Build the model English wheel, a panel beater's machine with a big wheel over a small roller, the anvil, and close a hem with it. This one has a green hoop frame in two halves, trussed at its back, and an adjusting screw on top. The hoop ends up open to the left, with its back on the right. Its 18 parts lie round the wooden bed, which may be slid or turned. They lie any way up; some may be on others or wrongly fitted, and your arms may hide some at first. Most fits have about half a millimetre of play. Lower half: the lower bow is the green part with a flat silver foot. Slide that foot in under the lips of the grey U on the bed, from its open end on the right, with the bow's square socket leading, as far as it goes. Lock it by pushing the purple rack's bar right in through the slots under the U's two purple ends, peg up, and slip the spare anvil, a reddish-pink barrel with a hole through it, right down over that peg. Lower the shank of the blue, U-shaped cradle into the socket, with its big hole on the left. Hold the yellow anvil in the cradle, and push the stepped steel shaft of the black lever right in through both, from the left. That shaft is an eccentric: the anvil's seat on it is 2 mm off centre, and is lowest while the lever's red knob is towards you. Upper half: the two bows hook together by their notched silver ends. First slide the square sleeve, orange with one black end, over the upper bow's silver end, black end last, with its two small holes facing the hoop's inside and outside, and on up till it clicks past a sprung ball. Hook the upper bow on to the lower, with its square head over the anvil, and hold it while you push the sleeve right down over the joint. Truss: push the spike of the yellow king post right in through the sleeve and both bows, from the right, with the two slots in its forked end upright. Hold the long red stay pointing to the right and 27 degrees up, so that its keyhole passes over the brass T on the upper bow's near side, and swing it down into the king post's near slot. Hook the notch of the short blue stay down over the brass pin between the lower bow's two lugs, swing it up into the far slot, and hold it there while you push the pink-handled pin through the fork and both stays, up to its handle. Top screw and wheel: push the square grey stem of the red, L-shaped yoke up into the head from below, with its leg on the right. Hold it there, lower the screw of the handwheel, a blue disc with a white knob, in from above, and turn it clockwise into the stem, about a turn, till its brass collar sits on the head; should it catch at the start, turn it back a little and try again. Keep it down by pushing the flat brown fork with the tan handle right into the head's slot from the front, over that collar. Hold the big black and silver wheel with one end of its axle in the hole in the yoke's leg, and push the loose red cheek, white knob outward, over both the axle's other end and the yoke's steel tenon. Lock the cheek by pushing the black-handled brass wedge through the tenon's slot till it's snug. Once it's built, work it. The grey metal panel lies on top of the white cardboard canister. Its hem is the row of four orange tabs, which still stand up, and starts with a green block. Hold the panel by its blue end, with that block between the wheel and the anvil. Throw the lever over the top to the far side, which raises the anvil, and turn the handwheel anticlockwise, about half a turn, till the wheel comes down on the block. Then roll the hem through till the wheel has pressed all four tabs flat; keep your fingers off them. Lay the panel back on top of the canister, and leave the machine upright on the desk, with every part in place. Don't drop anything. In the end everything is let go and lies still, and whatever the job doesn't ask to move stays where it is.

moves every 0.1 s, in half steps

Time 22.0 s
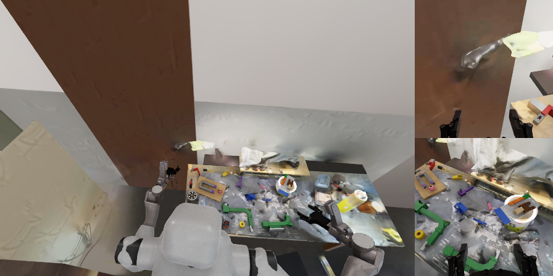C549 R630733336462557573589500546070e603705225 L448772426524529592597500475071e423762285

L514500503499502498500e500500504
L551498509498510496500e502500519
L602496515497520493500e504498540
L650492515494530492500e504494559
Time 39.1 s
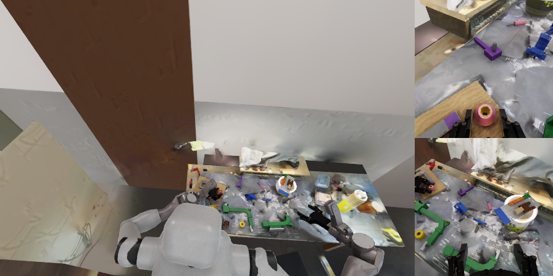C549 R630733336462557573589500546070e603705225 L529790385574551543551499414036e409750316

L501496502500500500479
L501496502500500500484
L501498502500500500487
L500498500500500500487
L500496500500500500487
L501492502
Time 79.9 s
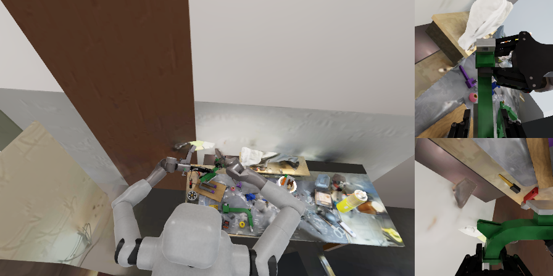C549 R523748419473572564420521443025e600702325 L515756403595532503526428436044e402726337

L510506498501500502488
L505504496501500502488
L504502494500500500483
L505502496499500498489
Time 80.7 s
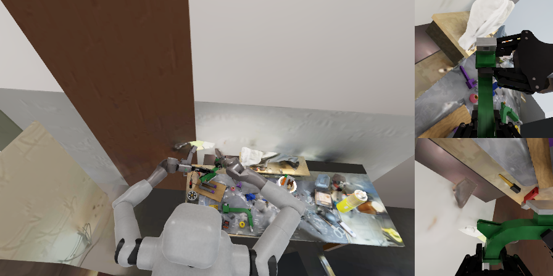C549 R523748419473572564420521443025e600702325 L516756403594533504527428436022e403726337

L501500497500502500488
hold
hold
hold
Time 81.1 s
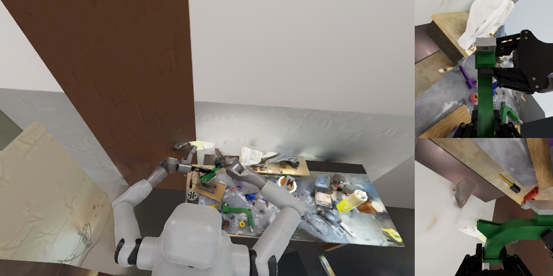C549 R523748419473572564420521443025e600702325 L516756403594533503527428436022e403726337

hold
R500500500497500499514
hold
R500500500500500500507
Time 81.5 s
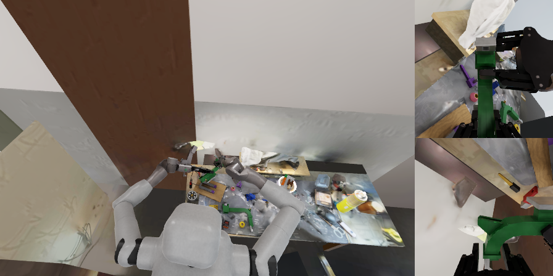C549 R523747419473572564420521443036e600702325 L516757403594533503527428436022e403726337

R504504498e506480499
R504504498e506476499
R508502499
R508496492
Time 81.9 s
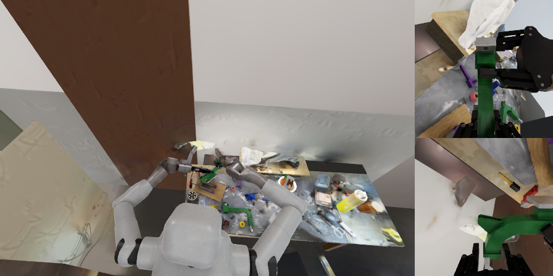C549 R523747419473572564420520443035e600699325 L516757403594533503527428436022e403726337

R509492485
R510484483
R511480480e516474487
R511480480e516468487
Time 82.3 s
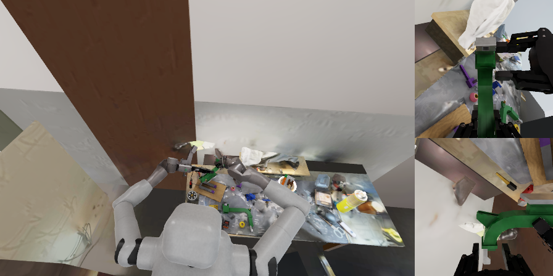C549 R524743415473572563420520443035e603696323 L516757403594533503527428436022e403726337

R514480481
R508490488
R505500496
R504504498
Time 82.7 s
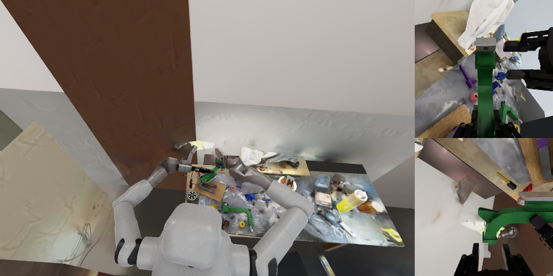C549 R525741414473572564420521443035e605694321 L516757403594533503527428436022e403726337

R504504498
R504506498
R504506498
R502506499
R502506499
R504506498
R502504499
R502504499
R504506498
R502506499
R502506499
R504506498
R504506498
R502506499
R502506499
R502506499
R502506499
R502506499
R502504499
R502504499
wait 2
R512498502e506498493
R535486507505500502500e520492476
R570470511510500504500e539482453
R596460507512500503500e552476432
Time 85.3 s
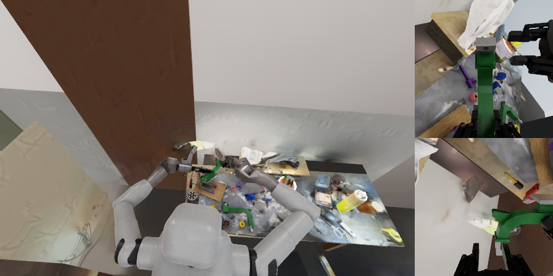C549 R534738415471569566421521443035e609692315 L516756403594533503527428436022e403726337

R612452498514498503500e553478416
R616452486514496503500e551482406
R610460473511496500500e544486405
R595468464508494499500e533492414
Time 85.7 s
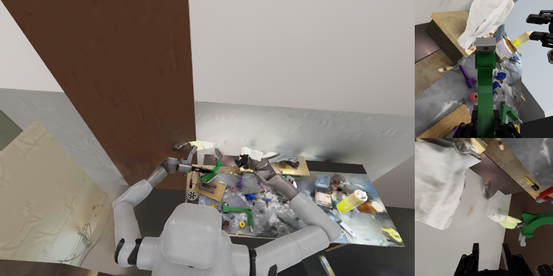C549 R555730411467563570423526441035e619689298 L516756403594533503527428436022e403726337

R572476465504494500500e524498429
R547486478e512500456
R518492490e506500482
R501496497
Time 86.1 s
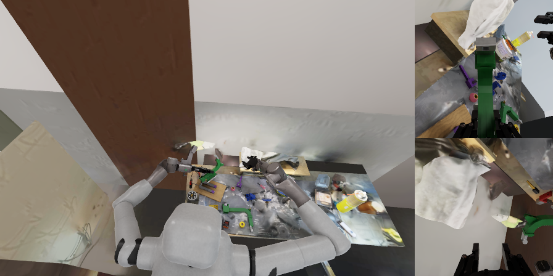C549 R563727407466562571424526441035e621688290 L516756403594533503527428436022e403726337

hold
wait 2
L506504499503502501490e503500503
L526512495512508503490e515496511
L554524488525516509490e532490523
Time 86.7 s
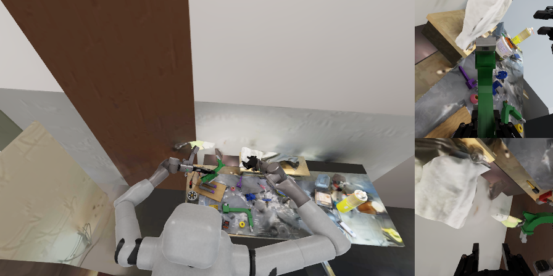C549 R563727407466562571424526441035e621688290 L520758402594534502525434430022e406726339

L574532475538526512490e546482532
L584540458548538515490e558474538
L581550446552548519490e567468541
L570560435555556522490e571462539
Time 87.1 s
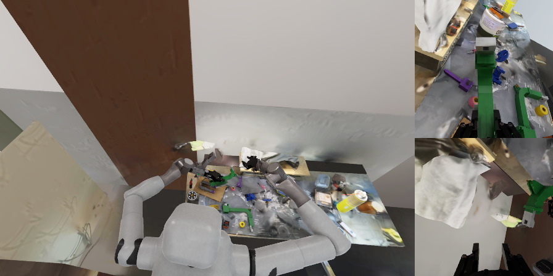C549 R563727407466562571424526440035e621688290 L536767392588546488505465406022e417721346

L552564434556560524490e570458536
L527568441550560526490e565458529
L505562456543554525490e557460521
L492550475534542523490e543468514
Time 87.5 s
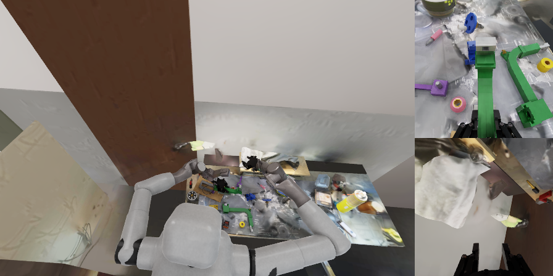C549 R563727407466562571424526440035e621688290 L541779380571566473468496405022e429714351

L489534489522524517490e525480509
L494514502509508507490e510490502
L496504506
L496502506
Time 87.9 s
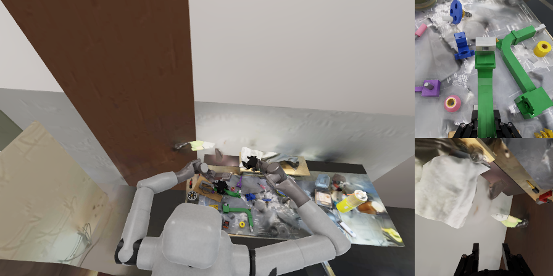C549 R563727407466562571424526440035e621688290 L541782379565571472461500408022e432711352

L496502506
L496502506
L496502506
L496502506
L498502505
L498500505
L500500504
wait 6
L498502501500500500506
L496504502
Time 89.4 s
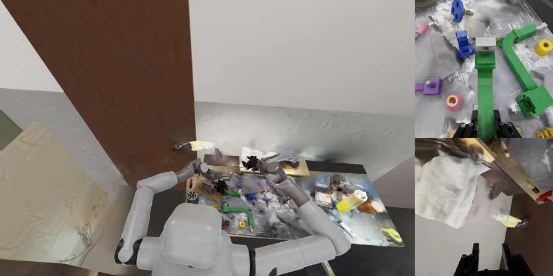C549 R563727407466562571424526440035e621688290 L540782380565571473461500408022e432711352

L496506502
L494506501497502499500
L492508501
L494512501
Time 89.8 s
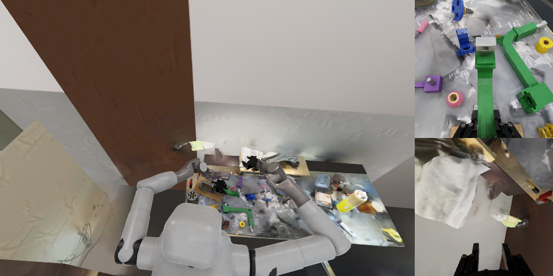C549 R563727407466562571424526440035e621688290 L539783381565570472461500408022e432712352

L493510499
L489508500
L487504501
L488504503
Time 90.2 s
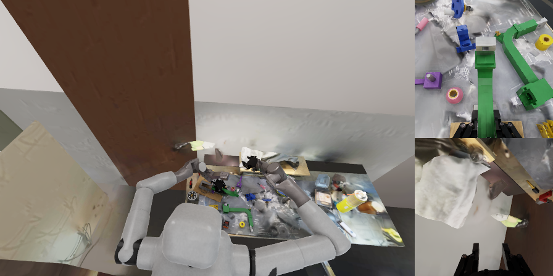C549 R563727407466562571424526440035e621688290 L538784381565570472461500408022e432712351

L489504500
L491502499
L489502500
L489502500
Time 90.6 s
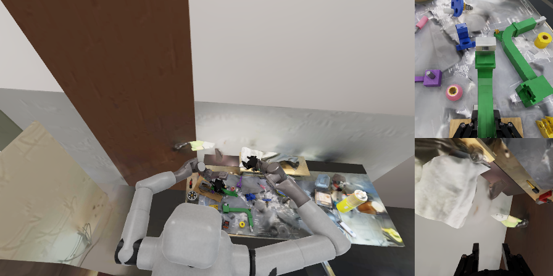C549 R563727407466562571424526440035e621688290 L536784382565570471460500408022e431712351

L488502503
L488502503
L487504505
L487504505
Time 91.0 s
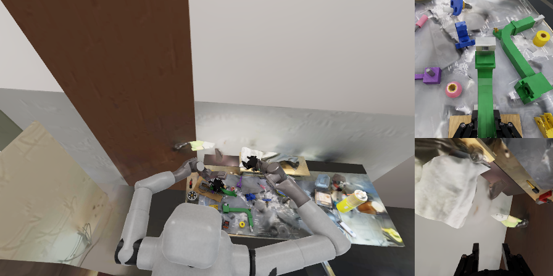C549 R563727407466562571424526440035e621688290 L535784382565570471460500408022e430712351

L487502505
L487502505
L487502505
L487502505
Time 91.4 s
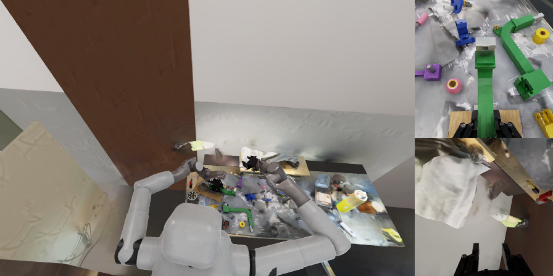C549 R563727407466562571424526440035e621688290 L533784383565570471460499408022e429712351

L487502505
L487502505
L485502506
L483502507
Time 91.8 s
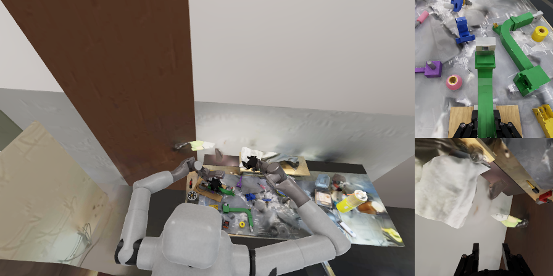C549 R563727407466562571424526440035e621688290 L531784383565570471460499408022e428712351

L485502506
L483502507
L482502508
L483502507
